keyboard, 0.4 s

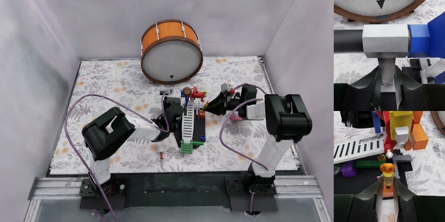R 175 774 478, -98 10 18, 18 7 98, 14. L 12 764 500, 8 25 96, 100 1 -9, 18. Camera 853, -2 86 51, 100 2 0

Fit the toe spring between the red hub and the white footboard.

R> r8 w1 k1 l2 x14 L> x18
